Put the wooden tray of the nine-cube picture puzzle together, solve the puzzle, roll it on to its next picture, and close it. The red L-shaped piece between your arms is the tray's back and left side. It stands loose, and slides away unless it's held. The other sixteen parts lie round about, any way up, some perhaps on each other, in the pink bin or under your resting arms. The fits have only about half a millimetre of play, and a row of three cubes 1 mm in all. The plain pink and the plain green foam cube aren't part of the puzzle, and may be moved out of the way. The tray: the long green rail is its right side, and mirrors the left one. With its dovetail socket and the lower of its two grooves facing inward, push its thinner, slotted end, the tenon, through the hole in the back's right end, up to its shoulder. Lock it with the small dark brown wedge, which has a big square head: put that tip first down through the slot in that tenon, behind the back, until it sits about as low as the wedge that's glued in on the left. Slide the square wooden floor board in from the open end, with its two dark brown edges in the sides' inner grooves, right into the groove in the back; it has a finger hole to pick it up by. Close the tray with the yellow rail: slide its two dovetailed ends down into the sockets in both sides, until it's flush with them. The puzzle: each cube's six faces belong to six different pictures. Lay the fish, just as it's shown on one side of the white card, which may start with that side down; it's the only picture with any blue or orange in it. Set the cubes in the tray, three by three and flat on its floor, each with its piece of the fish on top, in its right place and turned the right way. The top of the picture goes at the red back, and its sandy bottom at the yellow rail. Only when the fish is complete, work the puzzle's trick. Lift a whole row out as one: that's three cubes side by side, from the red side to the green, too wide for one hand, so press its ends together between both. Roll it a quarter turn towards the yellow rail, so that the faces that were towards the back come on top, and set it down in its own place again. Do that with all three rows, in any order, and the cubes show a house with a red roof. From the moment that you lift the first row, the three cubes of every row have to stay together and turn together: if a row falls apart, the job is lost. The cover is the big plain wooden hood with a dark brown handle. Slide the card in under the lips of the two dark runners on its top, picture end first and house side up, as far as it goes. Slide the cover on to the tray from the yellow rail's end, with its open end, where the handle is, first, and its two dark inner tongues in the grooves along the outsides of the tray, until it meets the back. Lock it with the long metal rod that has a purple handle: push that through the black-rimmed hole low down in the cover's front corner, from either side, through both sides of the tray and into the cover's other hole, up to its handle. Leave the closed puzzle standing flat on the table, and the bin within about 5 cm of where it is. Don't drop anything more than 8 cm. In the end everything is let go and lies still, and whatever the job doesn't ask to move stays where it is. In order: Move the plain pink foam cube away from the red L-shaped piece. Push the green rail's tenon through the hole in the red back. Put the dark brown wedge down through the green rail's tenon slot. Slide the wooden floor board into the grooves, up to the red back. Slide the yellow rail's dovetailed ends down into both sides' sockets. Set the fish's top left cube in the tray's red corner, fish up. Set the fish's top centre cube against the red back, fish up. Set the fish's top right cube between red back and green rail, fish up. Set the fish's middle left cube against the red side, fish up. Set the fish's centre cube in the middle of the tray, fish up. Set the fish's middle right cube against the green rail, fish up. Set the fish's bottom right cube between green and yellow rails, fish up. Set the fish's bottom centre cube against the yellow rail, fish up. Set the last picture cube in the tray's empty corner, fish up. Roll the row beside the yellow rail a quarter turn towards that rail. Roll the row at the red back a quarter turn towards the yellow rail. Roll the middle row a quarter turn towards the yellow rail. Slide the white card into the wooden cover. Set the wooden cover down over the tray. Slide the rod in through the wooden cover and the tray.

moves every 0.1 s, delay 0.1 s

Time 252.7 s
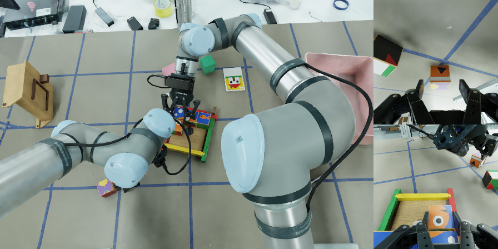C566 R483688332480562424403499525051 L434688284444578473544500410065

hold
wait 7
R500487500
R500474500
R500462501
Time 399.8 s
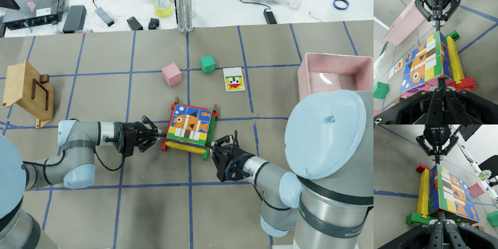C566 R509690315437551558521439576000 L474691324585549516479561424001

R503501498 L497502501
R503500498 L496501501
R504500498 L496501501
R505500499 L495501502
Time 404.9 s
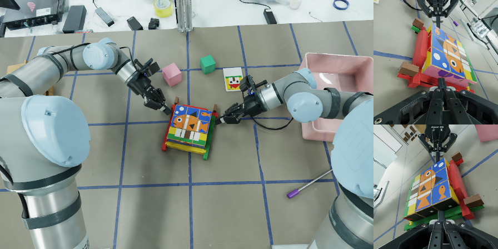C566 R518691337415549479519564574000 L476692346566548442481435426001

R502499508488500504500 L503501506488500504500
R501499507489500503500 L503501505489500503500
R501499507490500503500 L503501505490500503500
R500499507490500502500 L504501505490500502500
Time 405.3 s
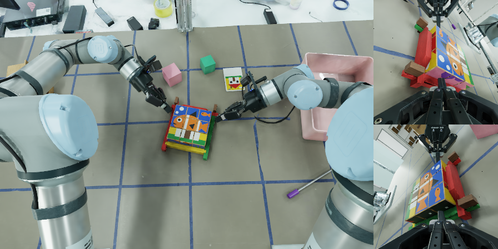C566 R518690338414544475517571568000 L477692348565544438483429432001

R500499507491500502500 L504501505490500502500
R500499506491500502500 L504501504491500502500
R500500505493500502500 L504502503492500502500
R499500504495500502500 L504502502494500502500
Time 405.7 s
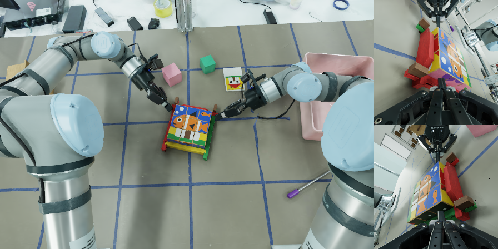C566 R518690340413540472516577562000 L477692349564540434485423438001

R498500503497500501500 L504502501496500501500
R497500502 L505502500
R496500502 L505502499
R495500501 L505502499
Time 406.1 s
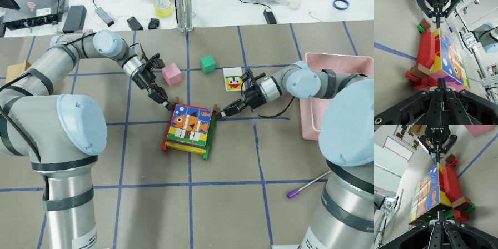C566 R518690341413539471515578561000 L478692349564539434485421440001

R495500501 L505502499
R495500501 L505501499
R496500501 L505501499
R496499502 L505501499
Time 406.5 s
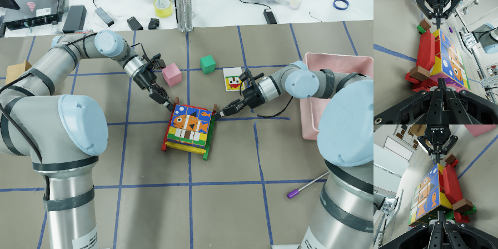C566 R517690341413539471515578560000 L479692349564539433485421440001

R496499502 L505501499
R496499502 L505502499
R496500501 L504502499
R497500501 L503502499
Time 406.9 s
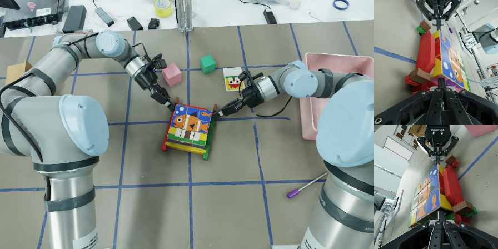C566 R516690341413539471515578560000 L480692349564539433485421440001

L502501499
L502501499
L501501499
L501501499
L501501499
L502501499
hold
R498499500 L502500499
R498494500 L502495499
R498489500 L502491499
R498483500 L502484499
R498476500 L502478499
R499473502 L502474500
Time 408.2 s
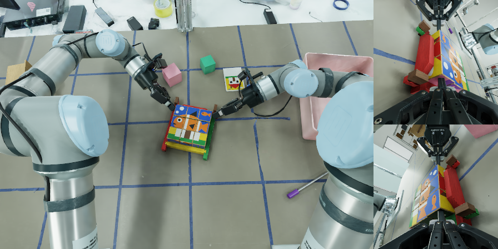C566 R516688341413539471515579560000 L480690349564539433485421440001

R499471502 L502472502
R499473504503500500500 L503474503503500500500
R499476505506500499500 L503477504506500499500
R499481504512500498500 L503482503513500497500
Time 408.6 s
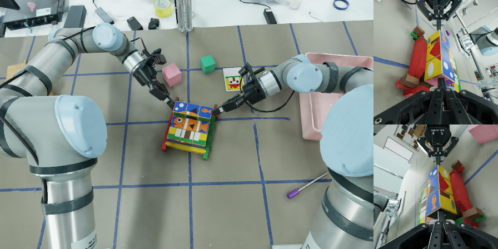C566 R516681342413540471515577562000 L480683349564540434485422439001

R499486502518500496500 L503487502518500496500
R499490500522500495500 L502491500522500494500
R498492499525500494500 L502493499525500494500
R498494499527500494500 L501495498527500493500
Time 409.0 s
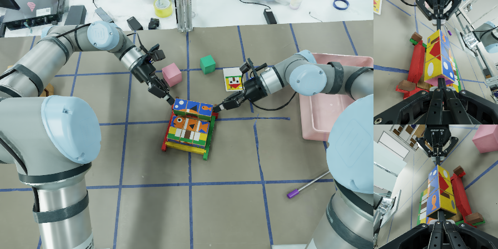C566 R516679342414547477518568572000 L480681350565547440483432428001

R498494498528500494500 L501496498528500493500
R498495498529499493500 L501496498529500493500
R498495497529499493500 L501496497529500493500
R498496497530500493500 L501497497529500493500
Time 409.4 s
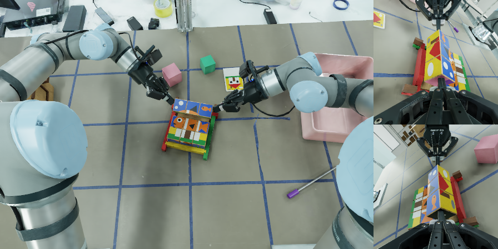C566 R516678342418556491521545587000 L480680349568557454479455413001

R498496497530500493500 L501497497529500493500
R498496497530500493500 L501497497529500493500
R497496497530500493500 L501498497529500493500
R497496497530500493500 L501498496530500492500
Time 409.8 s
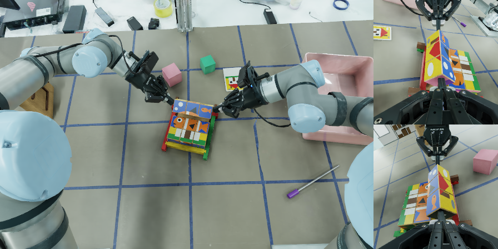C566 R516678341421561504523524594000 L480680349571562467477475406001

R497497497530500493500 L501498496530500492500
R498497497530500494500 L501498496530500492500
R498497497530499494500 L501498496530500493500
R498497497523499495500 L501498497523500494500
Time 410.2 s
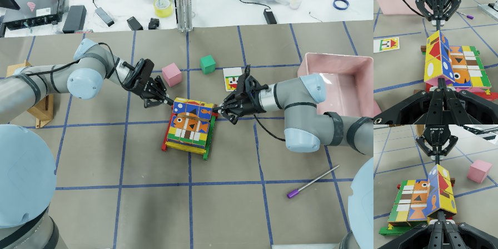C566 R516678341425563521524496597000 L480680349576563485477504403001

R498497497523499495500 L501499497523500494500
R498498497523500495500 L501499497523500494500
R498499497526500494500 L501499496525500494500
R498499497528500494500 L501499496527500493500
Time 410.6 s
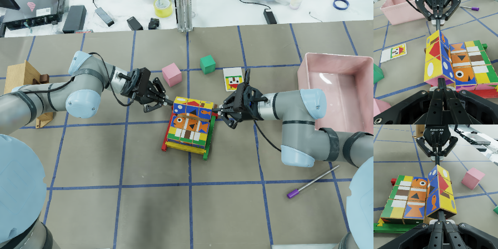C566 R516678340428561532523479595000 L480680348578562495477521405001

R497499496529500493500 L501499496528500493500
R497499496529500493500 L501499496529500493500
R497499496529500493500 L501499496530501493500
R498499496529499493500 L501499496530501493500
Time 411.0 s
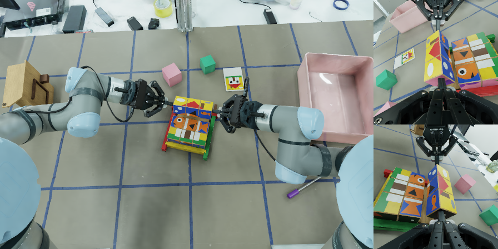C566 R516678340431556546522455587000 L480679348582557510479544413001

R498499497522499495500 L501500496522501495500
R498499497516499497500 L501501496515500496500
R498499498509499498500 L501501497508500498500
R498499498505500499500 L502501497504500498500
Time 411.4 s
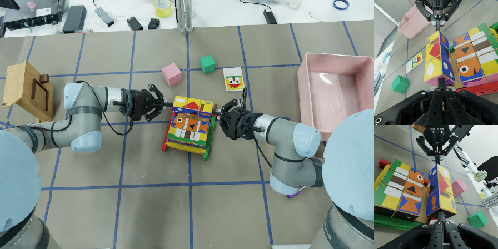C566 R516678340434550555519440578000 L480679348584551519481560422001

R498500498 L502501498
R498500498 L502500498
R498500499 L502500498
R498500499 L501500498
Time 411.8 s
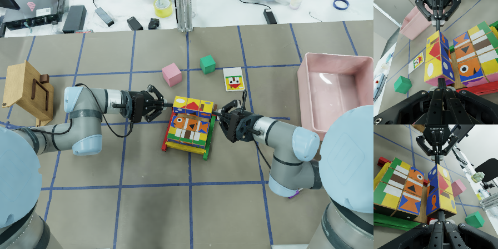C566 R516678339434550557519438576000 L480679347584550520482562423001

R498499499 L501500498
R498499499 L501501498
R497500497 L502502498500501499500
R497500495501501499500 L502503497501502499500
R496503494 L502506496501503499500
R496505494 L502508496501503498500
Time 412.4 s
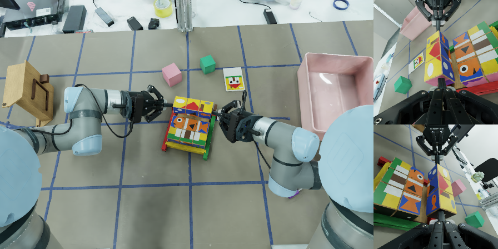C566 R515678339435550557519438576000 L480680347585550520481562424001

R496506495501502499500 L502508496500503498500
R497506496 L502508497
R497507497 L502508498
R497507497 L502508498
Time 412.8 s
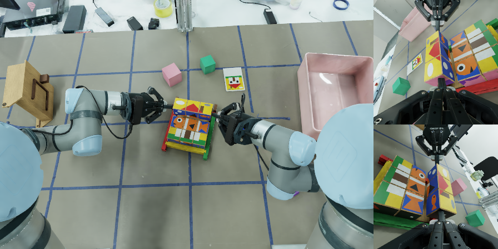C566 R515680338436550559520437575000 L480682347585549518480562424001

R497506497 L502507498
R497505496 L501506497
R497504496 L501504496
R497502496 L501503496
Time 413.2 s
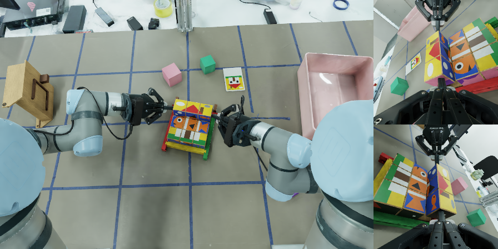C566 R515681338437550559520437575000 L480683347586549518480562424001

R497502495 L501503495
R497501495 L501502495
R497501495 L501502495
R497502496 L501503495
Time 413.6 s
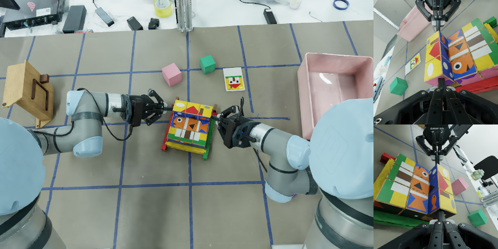C566 R515682337437550559520437575000 L479684346586548518480562424001

R497502497 L502503496
R497503498 L502504497
R497503498 L502504497
R497503498 L502505498
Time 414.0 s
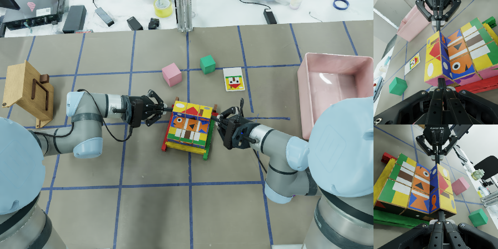C566 R515683337437550559520437575000 L479684345586548518480563425001

R498503498 L502504498
R498503499 L502505498
R498503499 L502505498
R498503499 L502504498
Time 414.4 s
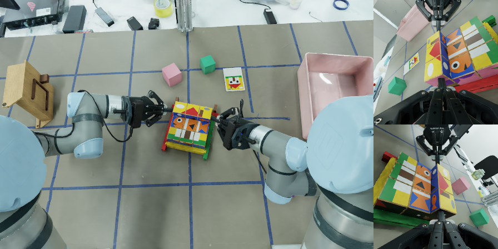C566 R515684336437550559520437575000 L479685345586548518480563424001

R498502499 L502503498
R498501499 L502502498
R498500499 L502501498
R498499499 L502501498
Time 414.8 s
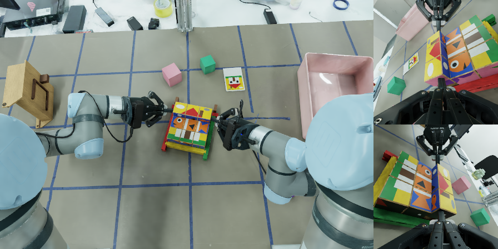C566 R515684336437550559520437575000 L479686345586548518480563424001

R498499499 L502501498
R498499499 L502501498
R498499499 L502501498
R498499499 L502501498
R498501499501499502500 L502501498501500501500
R498504500501499503500 L502502498501500502500
R498506500501499504500 L502503498502500503500
R498507500502499504500 L503503498502500504500
R498505500502499504500 L503502498501500503500
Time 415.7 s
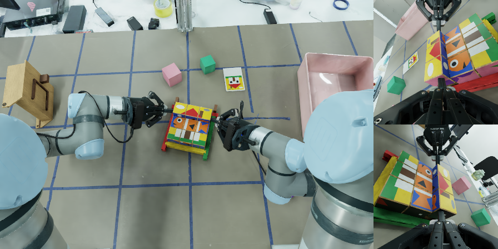C566 R515686336435548559521437575000 L479687345585550519479563425001

R498505500501499503500 L503503497
R498504499 L503504497
R498504499 L503504497
R498504499 L503505497
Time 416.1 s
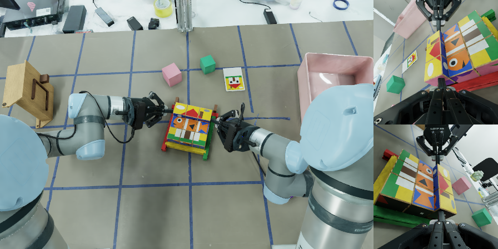C566 R515687337434547559522437574000 L479687346584551519478563426001

R498503499 L503505497
R498503499 L503505497
R499501499 L504504497
R500501499 L505503497
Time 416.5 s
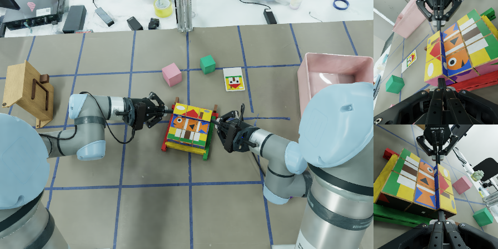C566 R515688337434546559523437574000 L479688346584551519478563426001

R501500499 L505502497
L505502497
R500499498500499499500 L505503497
R499499498 L504504497499500498500
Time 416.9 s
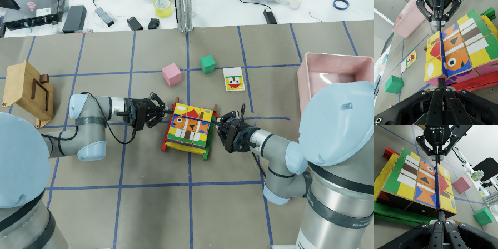C566 R515688337434546559523437574000 L480688345584551519478563426001

R498499499500499498500 L503504497
R498498499 L503504497
R498498499500499498500 L502503497499501497500
R497498499500499498500 L502504497499501497500
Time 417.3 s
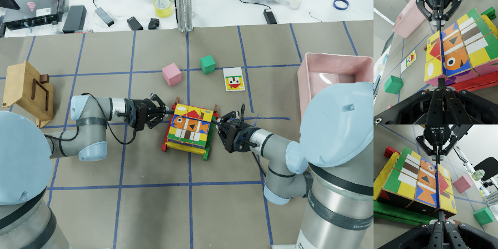C566 R515689336435548559521437575000 L480689345584551519479563425001

R497498499500499497500 L502504498499501496500
R497498499 L502504498499500497500
R497498499 L502503498
R497498499 L502502498
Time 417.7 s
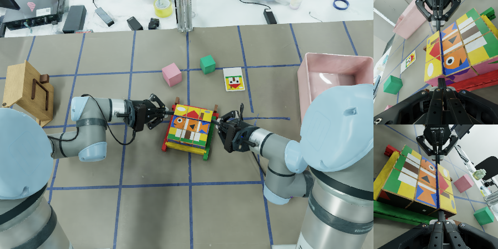C566 R515689336436549559520437575000 L480690345585549519481563425001

R497498499 L502501498
R497498499 L502500498
R498498499 L502500498
R498498499 L502500498
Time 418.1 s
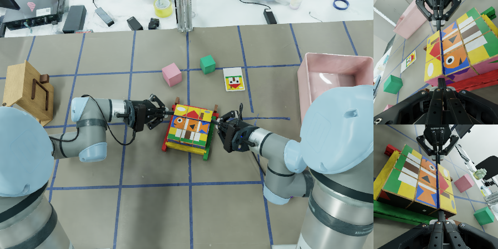C566 R515689336436550559519437575000 L480690345585549519481563425001

R498498499 L503500498
R498498499 L503500498
R498500499 L503502498
R498501500501500500500 L504504498500501498500
R499503500 L504506499
R499505500501501499500 L505507499501502498500
R499504500 L505506499
R500502499 L502504500
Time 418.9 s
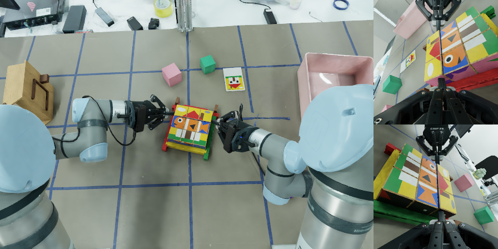C566 R516690337437550560520436574000 L480692345586548519481564425001

R501501498 L500502500
R502500498 L499502500
R503500497 L497502500
R504500498 L497502500
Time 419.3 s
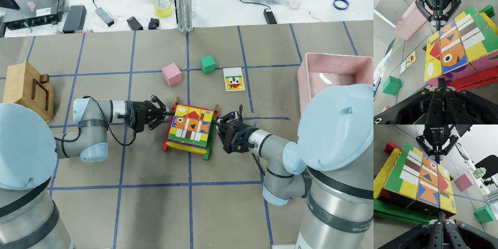C566 R516690336437550560520436574000 L480692345586547518481564426001

R504500498 L496501501
R505500499 L495501501
R504499499 L495500501
R504499499 L495500501
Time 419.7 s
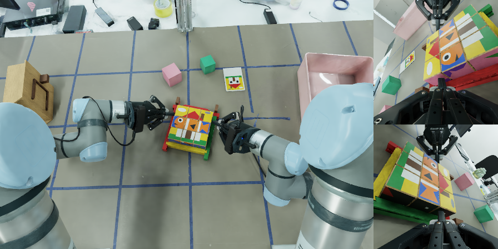C566 R517690336437550560519436574000 L480693345586547518481564426001

R504499499 L495499502
R504499499 L496499502
R505499499 L496499502
R505499499 L496499502
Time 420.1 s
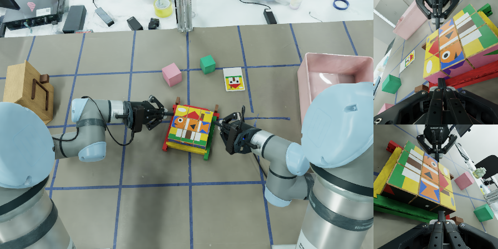C566 R518690336437550560519436574000 L479693346586547518481564426001

R505499499 L495499502
R504499499 L495499502
R504499499 L495499502
R503499499 L496499501
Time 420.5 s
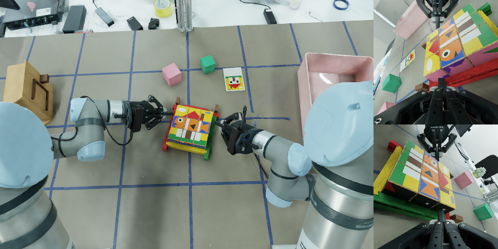C566 R519690335437550560519436574000 L477693346586547518481564426001

R502499499 L497499501
R501498500
R501498500
hold
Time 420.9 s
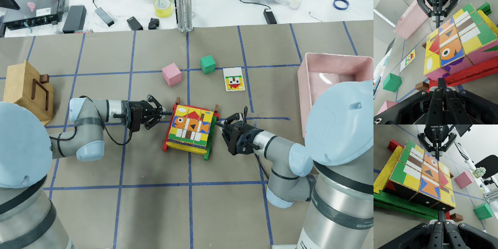C566 R519690335437550560519436574000 L477692346586547518481564426001

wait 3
R500500500497500501500 L500500499496500501500
R500500499493500502500 L500501499492500502500
R499501498485500504500 L500501498485500504500
R499501497478500506500 L500501496478500506500
R498501496473500507500 L500501495473500507500
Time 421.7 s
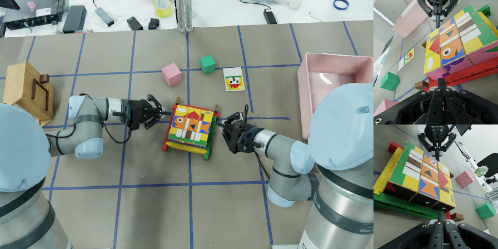C566 R519690335436553556521442579000 L477693346586550514480558421001

R498501496470500508500 L500501494470500508500
R498500495469500509500 L500500493469500509500
R498500495468500509500 L500500493468500509500
R498500495468500509500 L500500493468500509500
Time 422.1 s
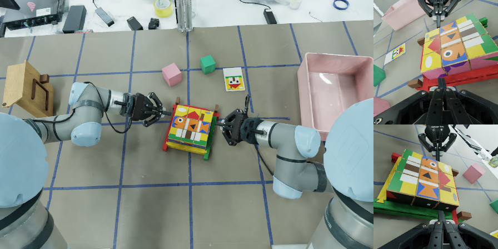C566 R519691334432561541524465591000 L476693345582557501477535409001

R498500495468500509500 L500500493468500509500
R498499495468500509500 L500499493468500509500
R498499495468500509500 L500500493467500509500
R498499495468500509500 L500500493467500509500
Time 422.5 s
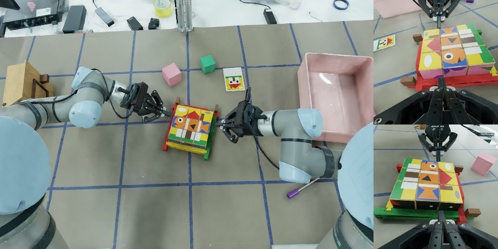C566 R518691333427564524525493596000 L476693344577561485475508403001

R498499495468500509500 L500500493467500509500
R498499495467500509500 L499500493467500509500
R498498495467500509500 L499500492467500509500
R498498496467500509500 L499501493467501509500
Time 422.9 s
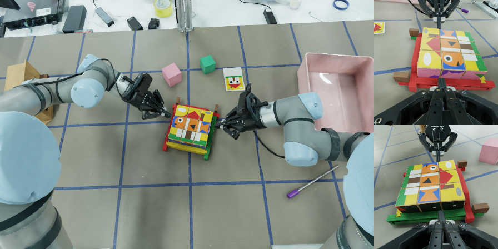C566 R518691332422563507525521595000 L476692342573561468476479405001

R498499496467500509500 L500501493467501509500
R499500495467500509500 L500500493467501509500
R499500495468500509500 L500500493467500509500
R498499495468500509500 L500500493467500509500
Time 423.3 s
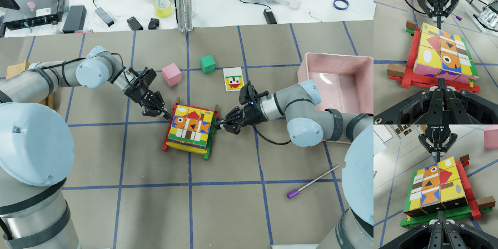C566 R518690331418556490522547585000 L476692341569555452478453415001

R498499496468500509500 L500500493468500509500
R497499497470500508500 L501500493469500508500
R496500497472500507500 L502500493472500508500
R497500498478500506500 L502500495478501506500
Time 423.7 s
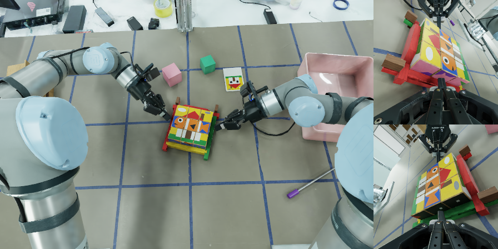C566 R517690330414546477518569570000 L476692339565545439482431430001

R496500499485500504500 L503501496485501504500
R496501500491500502500 L504501497491501503500
R496501500495500501500 L504502497495500502500
R495501500 L504502498497500501500
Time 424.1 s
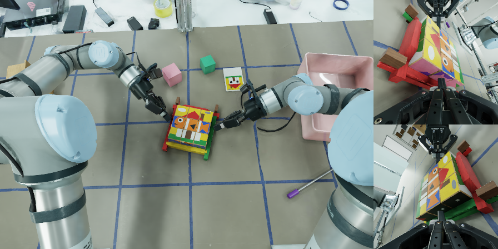C566 R516690329413540472516577561000 L476691338563540434485422439001

R495501501 L504502498
R495501501 L505502498
R495501501 L505502498
R495501501 L505502498
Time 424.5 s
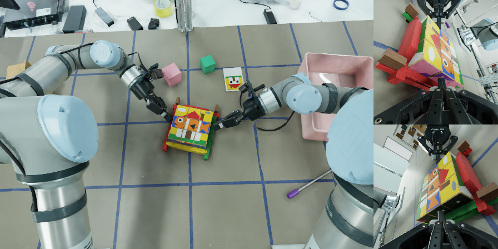C566 R515690330412539472516578560000 L477691338563539433485422440001

R495502501 L505502498
R495502501 L505502498
R495502501 L505502498
R496502500 L504502498
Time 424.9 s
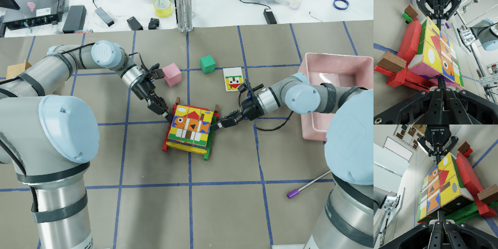C566 R514690330412539472516578560000 L478691338563539433485422440001

R497501500 L503502498
R498501500 L502502498
L502502498
L502502498
L502502499
L502502499
L502502499
L502501499
R498500500 L502500498
R498496499 L502496498
R498491499 L502492498
R498485499 L502485497
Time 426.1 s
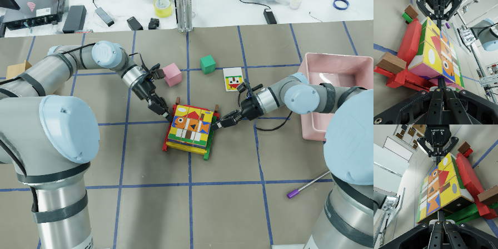C566 R514690330413539472516578560000 L478691338563539433485422440001

R498479499 L502480497
R498476499 L502476497
R498474499 L502474497
R498473499 L502473497
